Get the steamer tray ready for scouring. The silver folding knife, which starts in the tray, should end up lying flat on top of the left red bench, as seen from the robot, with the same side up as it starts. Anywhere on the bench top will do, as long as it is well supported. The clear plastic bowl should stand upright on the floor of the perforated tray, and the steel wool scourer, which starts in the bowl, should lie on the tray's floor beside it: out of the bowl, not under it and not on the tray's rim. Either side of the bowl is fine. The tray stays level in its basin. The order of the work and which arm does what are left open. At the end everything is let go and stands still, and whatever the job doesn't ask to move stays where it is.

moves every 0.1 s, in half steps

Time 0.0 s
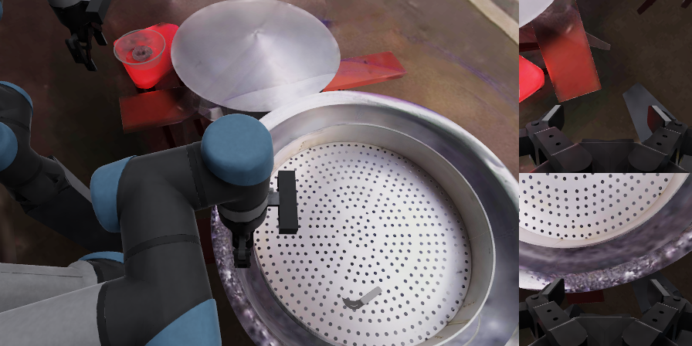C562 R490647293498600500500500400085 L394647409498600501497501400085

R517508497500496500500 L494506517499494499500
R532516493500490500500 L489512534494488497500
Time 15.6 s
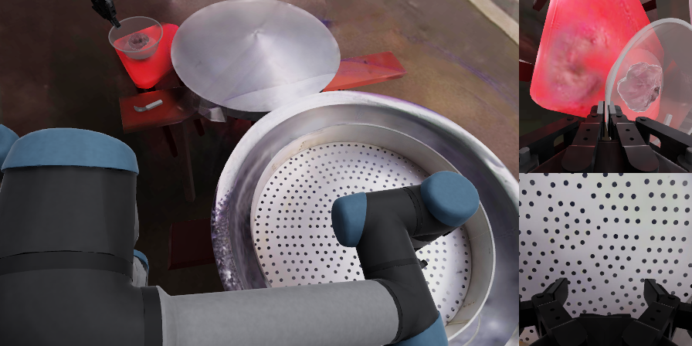C562 R566680291499600500554500416079 L367694502538589474573454450003

R598516417500500500505
R572510439499502499506
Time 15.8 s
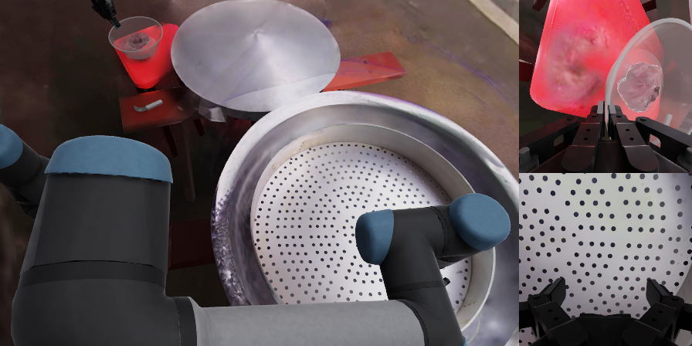C562 R574682284499600500554500416083 L367694502538589474573454450003

R555506453
R528502474
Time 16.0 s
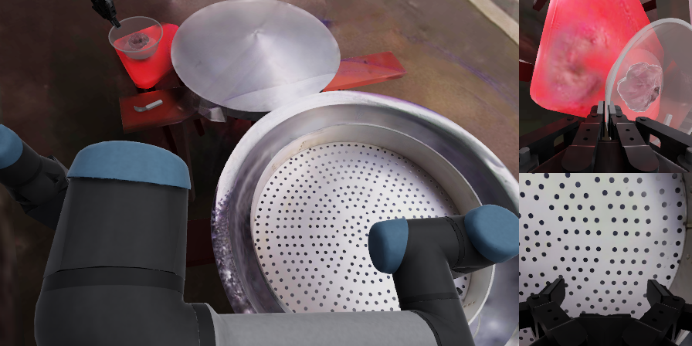C562 R578683280500600499553500415084 L367694502538589474573454450003

R514498489
R503496497
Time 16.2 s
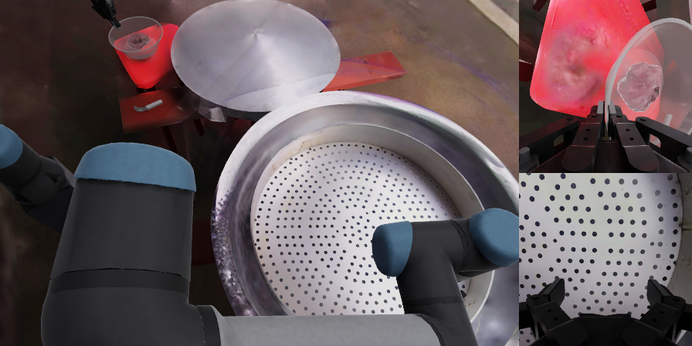C562 R579683280500600499553500415084 L367694502538589474573454450003

R503496497
R501498499
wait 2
L506484494
L510466490
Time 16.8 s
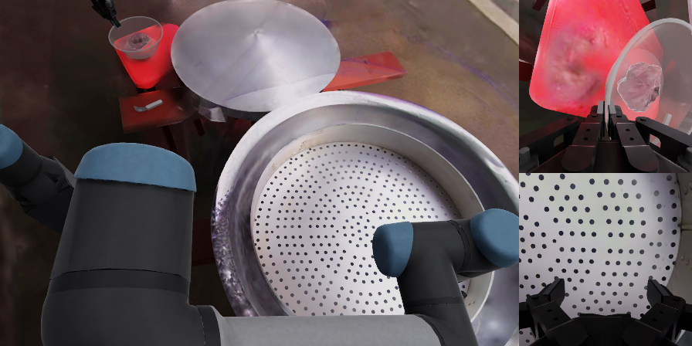C562 R579683279500600499553500415084 L368693502538589474573454450003

L522438477
L532420470
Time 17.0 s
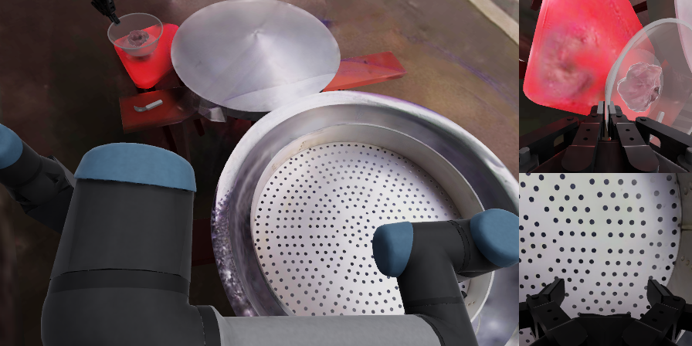C562 R579683279500600499553500415084 L370687500537589474573454450003

L552410450
L566412436
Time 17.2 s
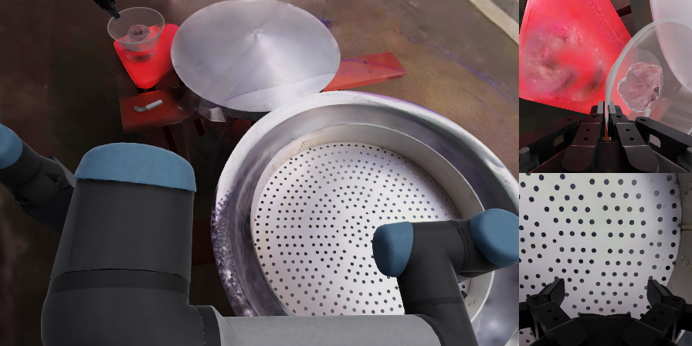C562 R579683279500600499553500415084 L375679495537589474573454450003

L585430416
L595446406
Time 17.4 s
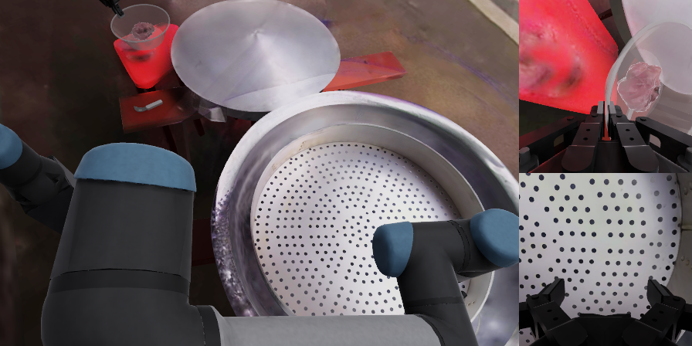C562 R579683279500600499553500415084 L383673488537589474573454450003

L607464394
L609470392
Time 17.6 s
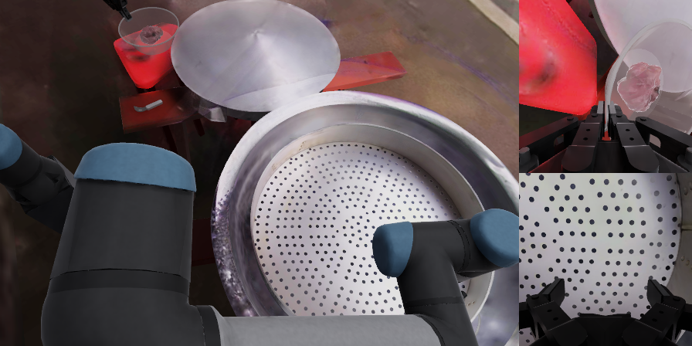C562 R579683279500600499553500415084 L392670478537589474573454450003

L612476389
L609476389
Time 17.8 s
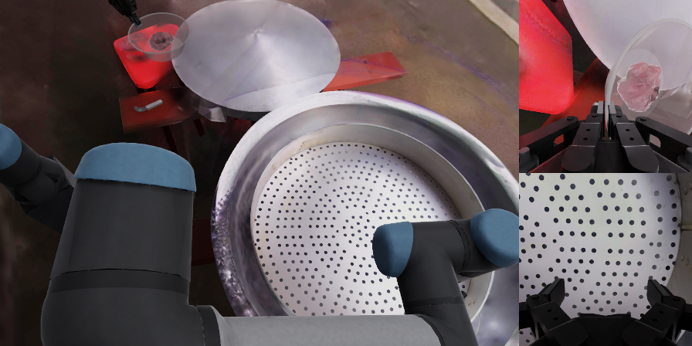C562 R579683279500600499553500415084 L402668468537589474573454450003

L611476390
L612476389
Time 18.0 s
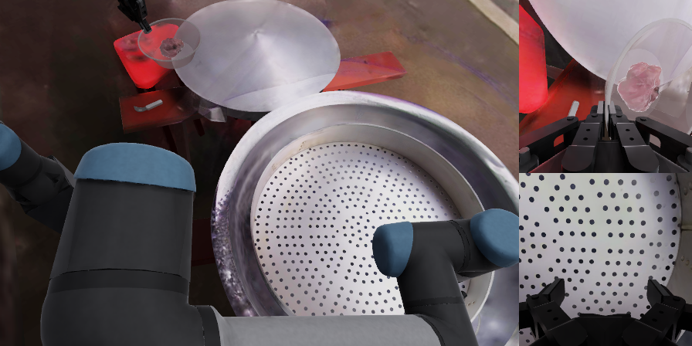C562 R579683279500600499553500415084 L413665458537589474573454450003

L611478390
L609478389
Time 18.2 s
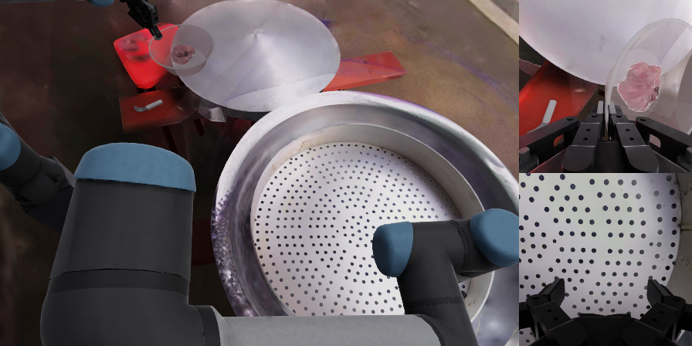C562 R579683279500600499553500415084 L423663448537589474573454450003

L609476389
L611476390
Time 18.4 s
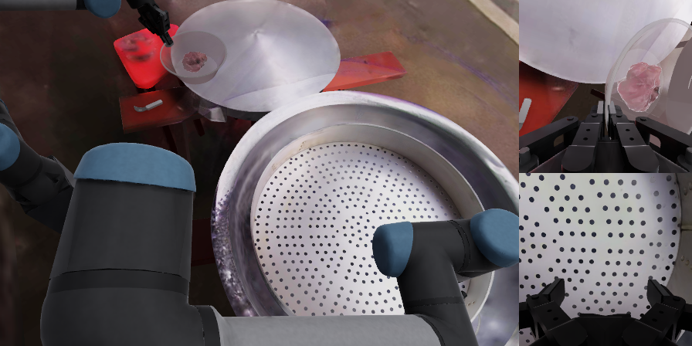C562 R579683279500600499553500415084 L433661438538589474573454450003

L611478390
L609480392
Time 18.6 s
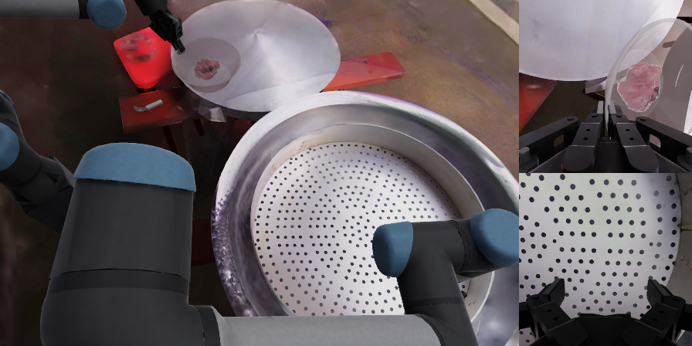C562 R579683279500600499553500415084 L443659428537589474573454450003

L609482389
L611484390
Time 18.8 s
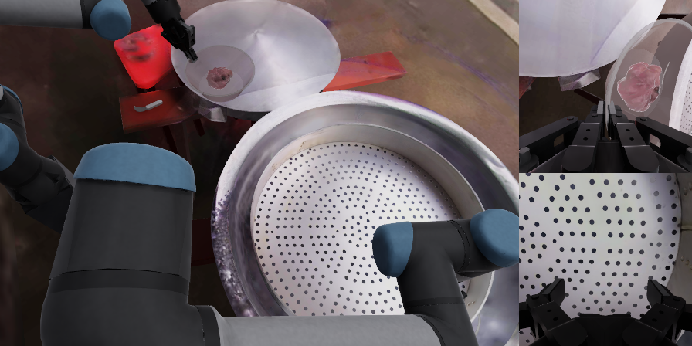C562 R579683279500600499553500415084 L453658418537589474573454449003

L614492390
L614496390
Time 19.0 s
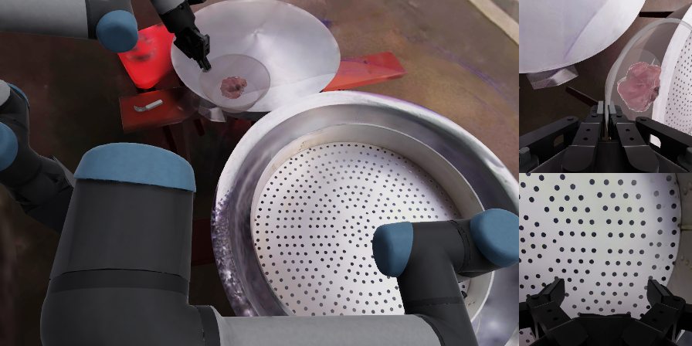C562 R579683279500600499553500415084 L463657408538589474573454449003

L614500390
L614500390
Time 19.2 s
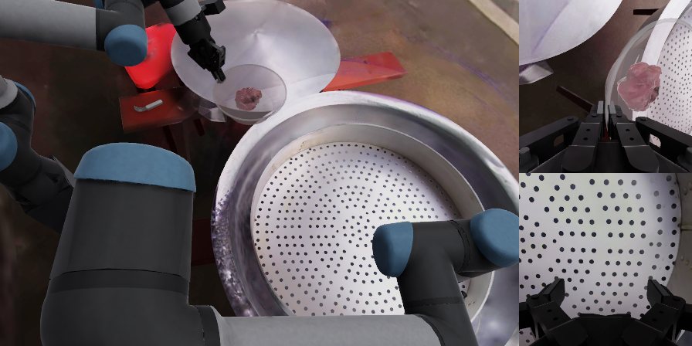C562 R579683279500600499553500415084 L474657398538589474573454449003

L615500391
L614500390
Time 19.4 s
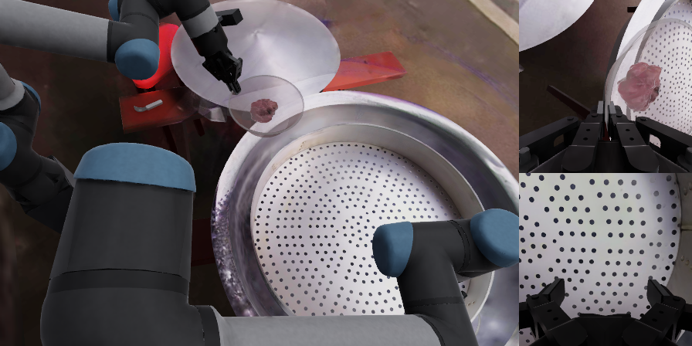C562 R579683279500600499553500415084 L484656388538589474573454449003

L612506391
L612510391
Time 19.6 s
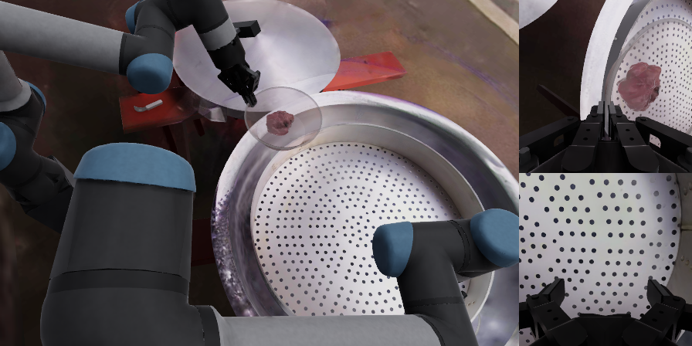C562 R579683279500600499553500415084 L494657378538589474573454449003

L609526394
L607536397
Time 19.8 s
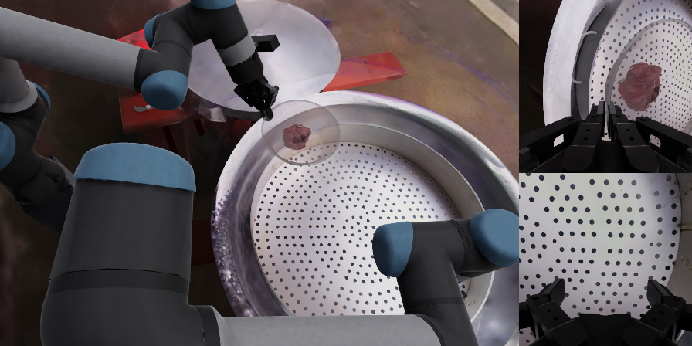C562 R579683279500600499553500415084 L504659369538589474573454449003

L601558403
L598570406
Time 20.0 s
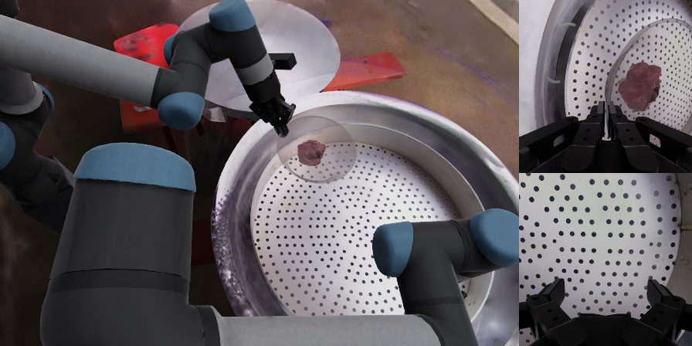C562 R579683279500600499553500415084 L513664360538589474573454449003

L594586410
L591590413
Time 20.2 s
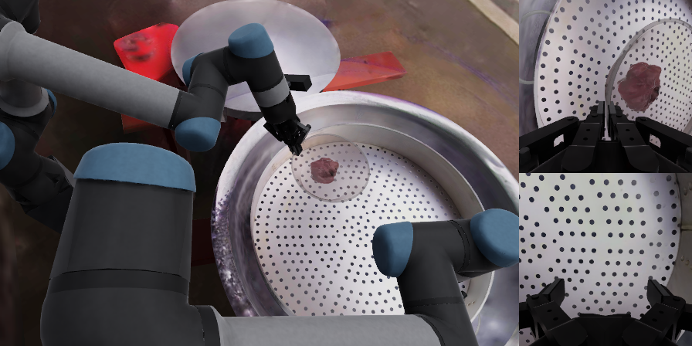C562 R579683279500600499553500415084 L522671351538589474573454449003

L577592427
L564590437
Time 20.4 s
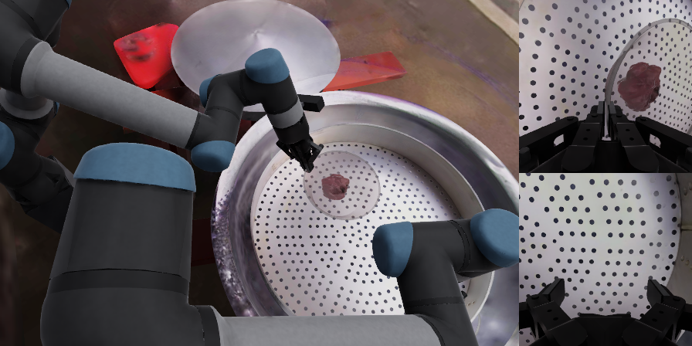C562 R579683279500600499553500415084 L529680345538589474573454449003

L545588457
L535586467
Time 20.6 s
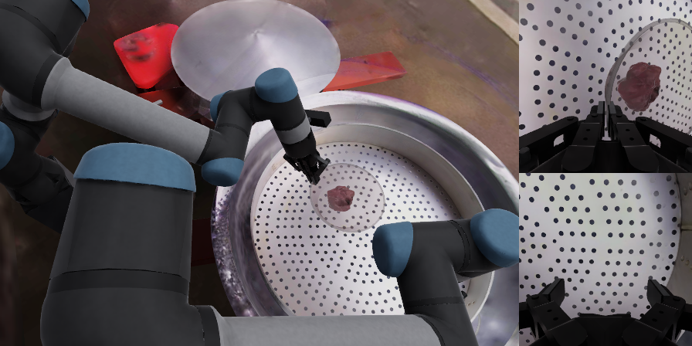C562 R579683279500600499553500415084 L533687341538589474573454449003

L520578483
L513568487
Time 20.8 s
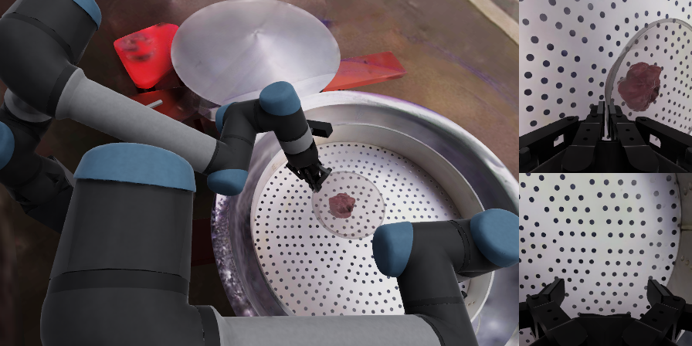C562 R579683279500600499553500415084 L534694339538589474573454449003

L506550494
L503540497
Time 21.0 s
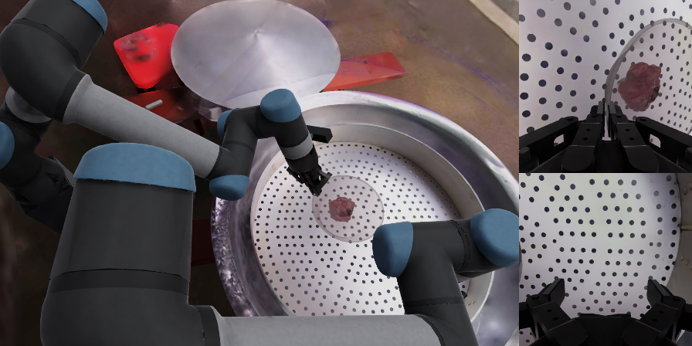C562 R579683279500600499553500415084 L535698339538589474573454449003

L500526500
L499520501
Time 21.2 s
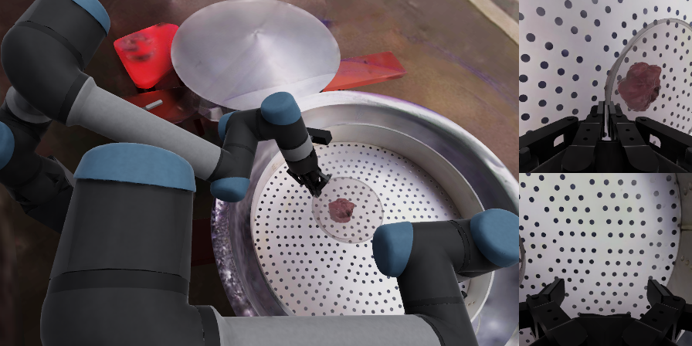C562 R579683279500600499553500415084 L535700339538589474573454449003

L499512501
L499510501
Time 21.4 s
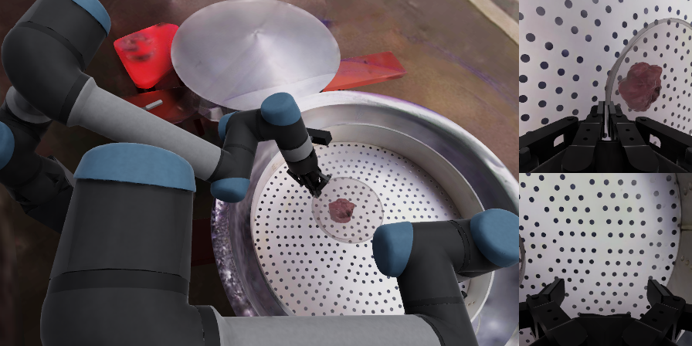C562 R579683279500600499553500415084 L535700339538589474573454449003

L499508501
L499508501
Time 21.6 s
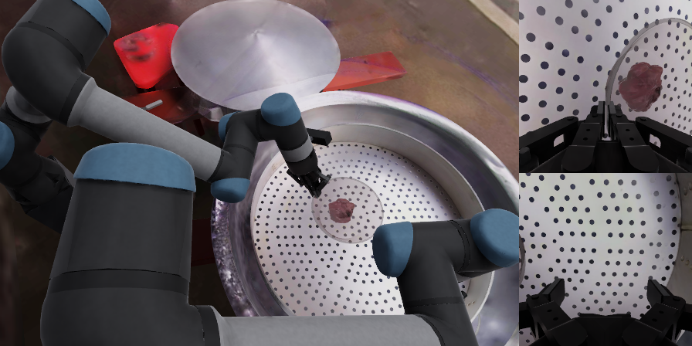C562 R579683279500600499553500415084 L535700339538589474573454449003

L499506501
L499504501
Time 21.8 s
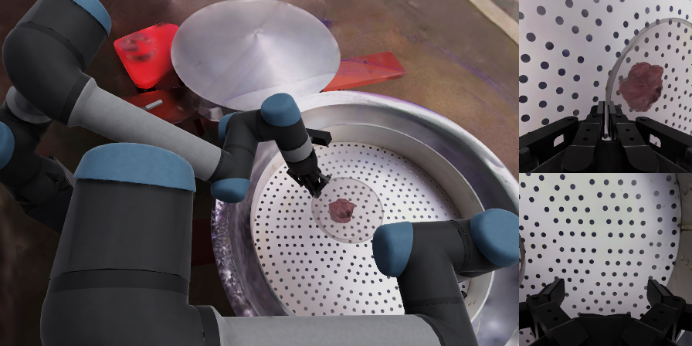C562 R579683279500600499553500415084 L535700339538589474573454449003

hold
hold
L499504501500500500523
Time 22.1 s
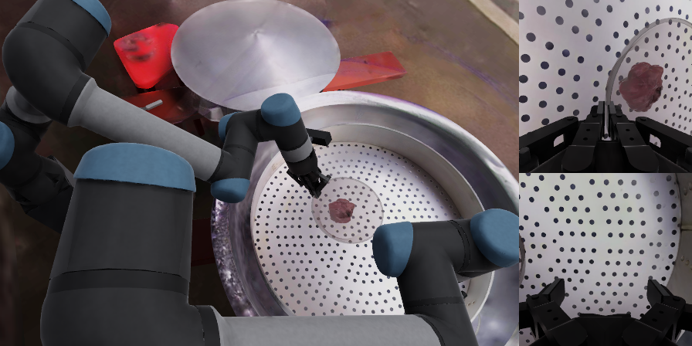C562 R579683279500600499553500415084 L535700339538589474573454449003

L499504501500500500523
L499502501500500500522
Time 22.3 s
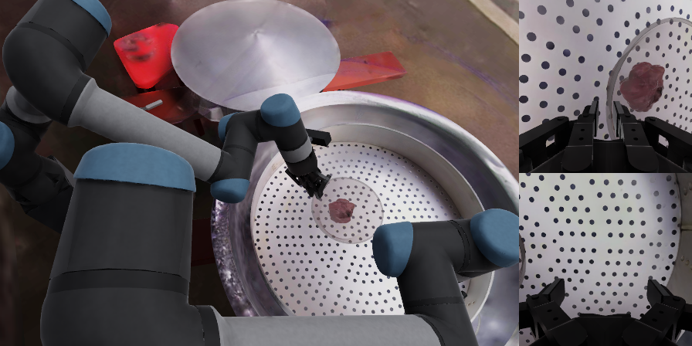C562 R579683279500600499553500415084 L535701339538589474573454449021

L500500500500500500510
L493484504
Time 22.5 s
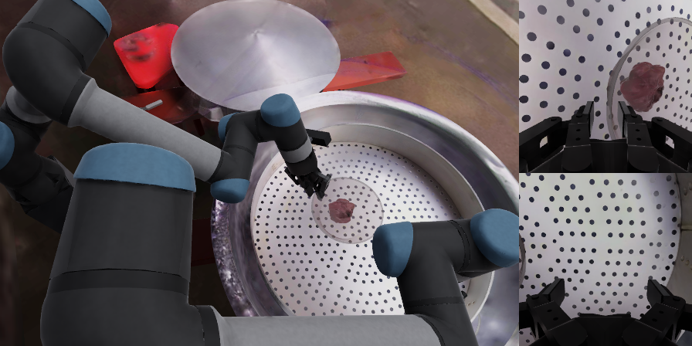C562 R579683279500600499553500415084 L535701339538589474573454449026

L487468510
R493500510500492500500 L473434519500500500506
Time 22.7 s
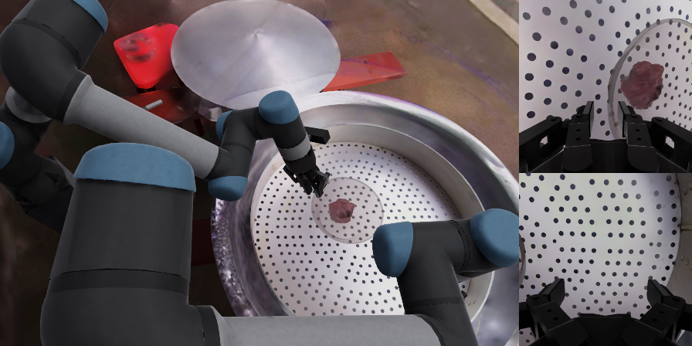C562 R579683280500600499554500416084 L533698340537589474573455449026

R487502521501484501500 L466408526500500500506
R478506543501470501500 L455376532499500499520
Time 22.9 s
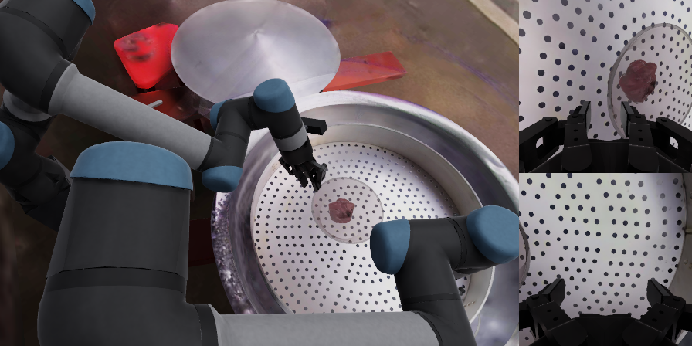C562 R578683282500600500558500419084 L530690342537589474574455449033

R469508557500462500500 L452362537499500499515
R458510577500448500500 L438362540499500499528
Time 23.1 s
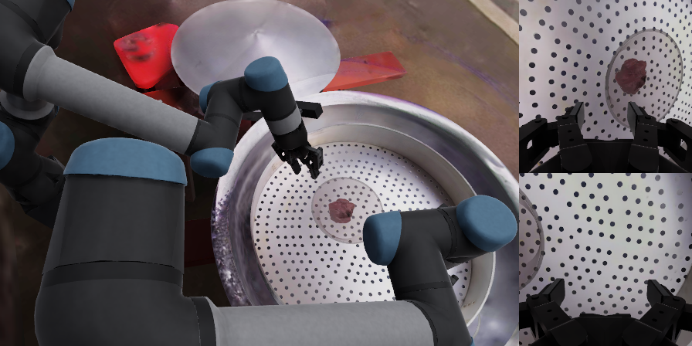C562 R575684287500600500568500427084 L525678345537589474573455450047

R451512587500442500500 L428372545500500500516
R449514595501436501500 L404398549501500499524
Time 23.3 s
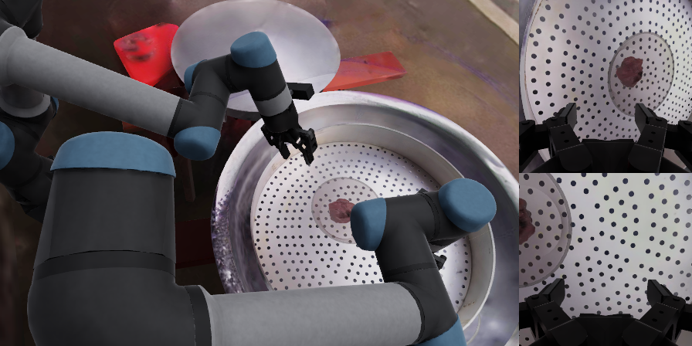C562 R571685295500600500581500441084 L518668349537589474574455450061

R449514595500436500500 L389414553500500497512
R449512595500436500500 L377438556500500497519
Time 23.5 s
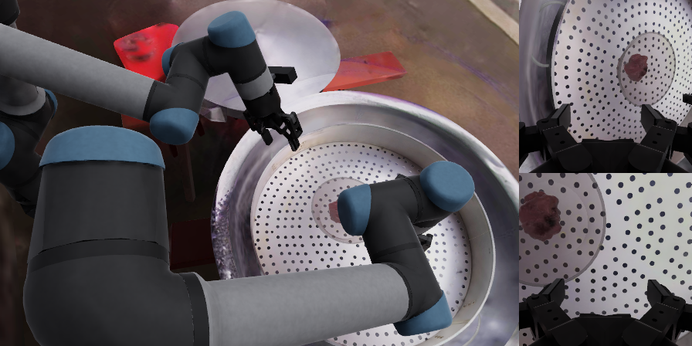C562 R567686303500600500591500459084 L508661354537589474573455449073

R447514597500436500500 L379448555499500499509
R447518597500442500500 L403464542500500500512
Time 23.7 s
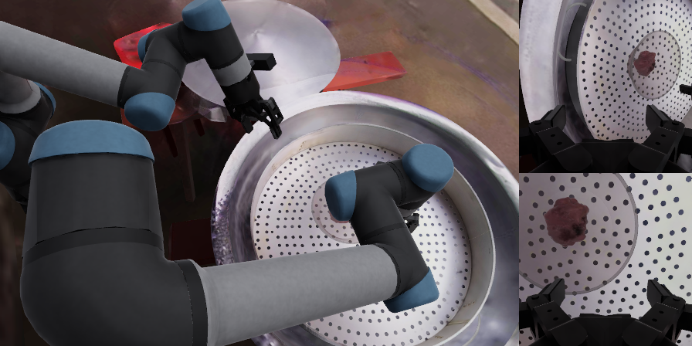C562 R562687312500600500597500477084 L497658358537589474573455450081

R447524597500446500500 L427470532
R451532587499460501500 L465482516
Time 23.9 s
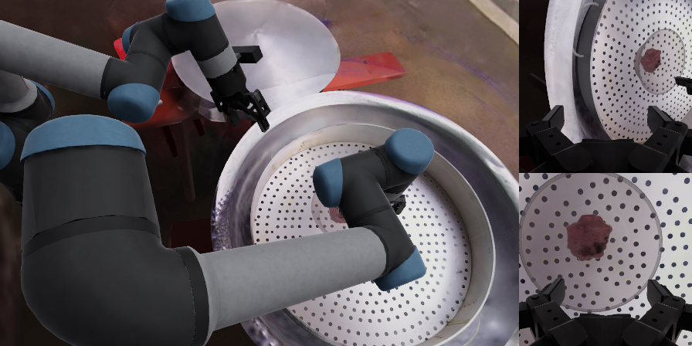C562 R558688320500600500600500493084 L492656361537589474574455450085

R455536577499468501500 L483488509
R465534558499482501500 L499494501
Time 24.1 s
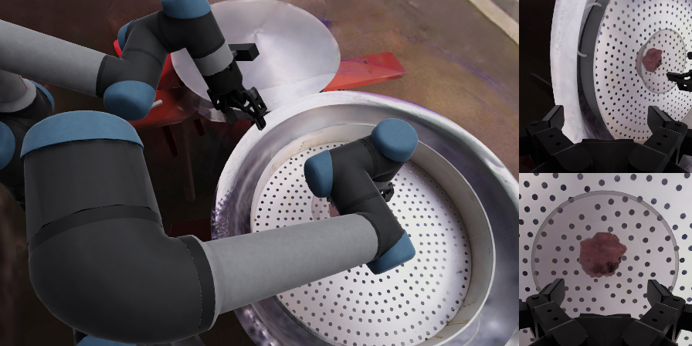C562 R554691327500600500600500501084 L491655361537589474574455450085

R472532546500490500500 L499494501
R485522524 L499494501
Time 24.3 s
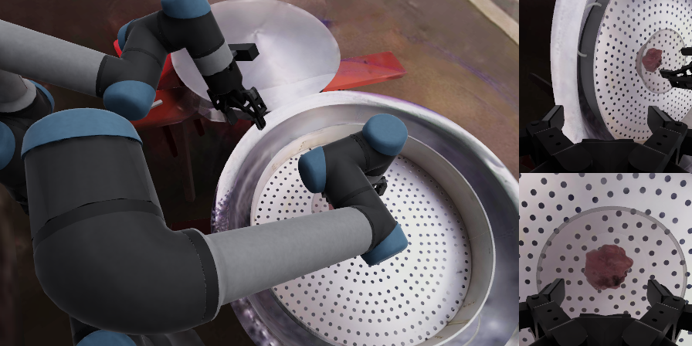C562 R552693330500600500600500504084 L491655361537589474574455450085

R492516511 L499494501
R497508503 L499496501
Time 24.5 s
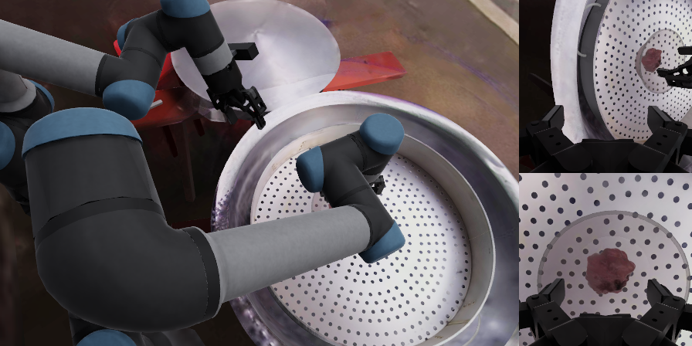C562 R552693331501600500600499504084 L490655361537589474573455450085

R497508503
R497506503
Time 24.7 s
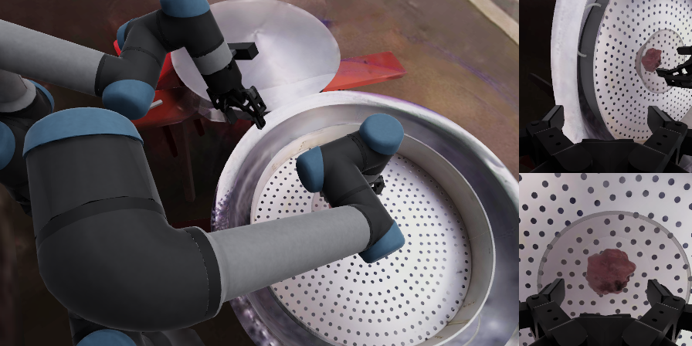C562 R552694331500600500600500504084 L490655361537589474573455450085

R499504501
hold
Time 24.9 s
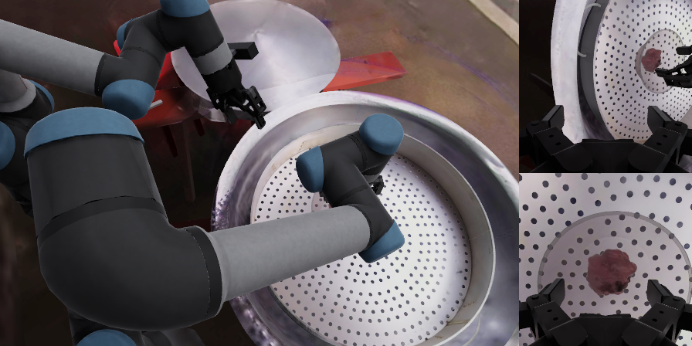C562 R551694331500600500600500504084 L490655361537589474573454450085

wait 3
R504516499
R508530497
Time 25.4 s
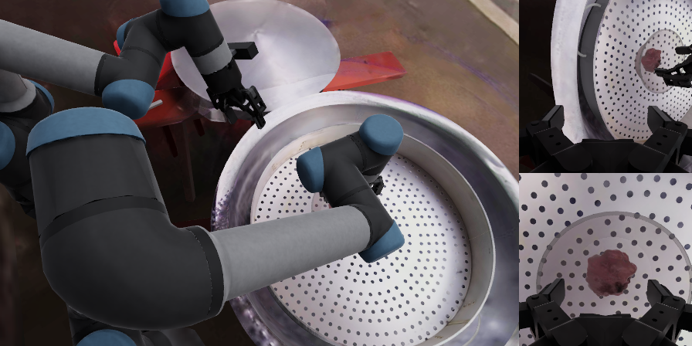C562 R552696331500600500600500504084 L490655361537589474573454450085

R510552496
R508562494
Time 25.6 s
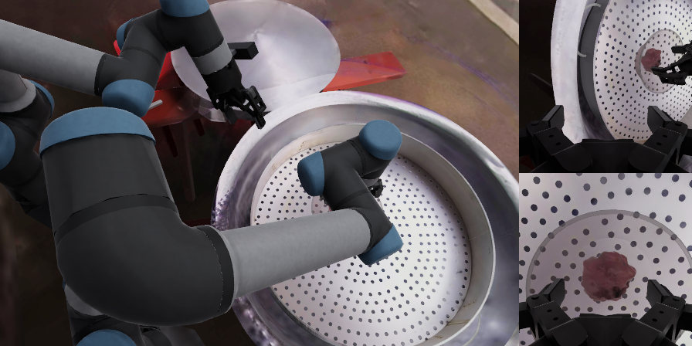C562 R553700331500600500600500504084 L490655361537589474573454450085

R504562493
R501554496
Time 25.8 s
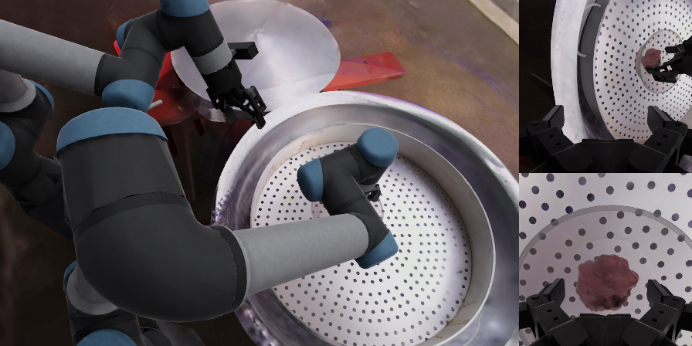C562 R553706331500600500600500504084 L490655361537589474573454450085

R500538497
R500528497
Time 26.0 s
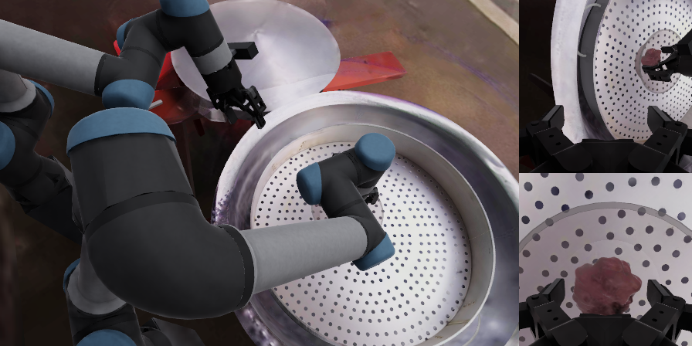C562 R553709331500600500600500504084 L490655361537589474573454450085

R500514497499500501493
R499508496499500501493
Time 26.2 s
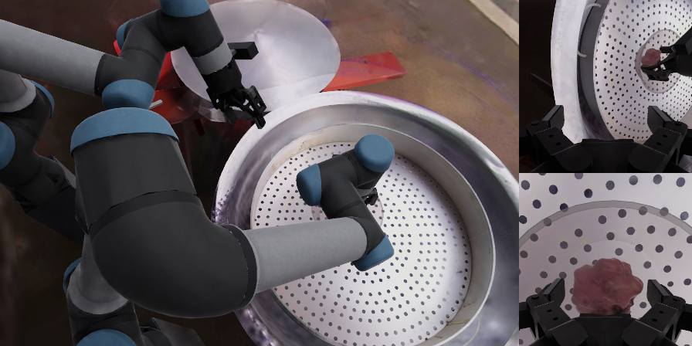C562 R553710331500600500600500504081 L490655361537589474573454450085

R500504497499500501460
R500502497500500500460
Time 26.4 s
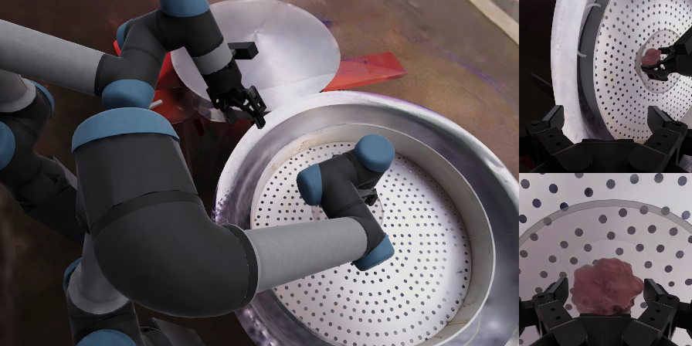C562 R553710330499600499600501504070 L490655361537589474573454450085

R500502497500500500460
R500500497500500500460
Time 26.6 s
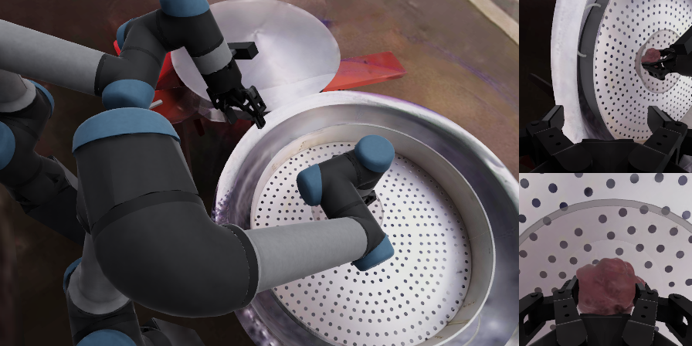C562 R553710330499600499600501504050 L490655361537589474573454450085

R500500497500500500460
R501498499500500500460
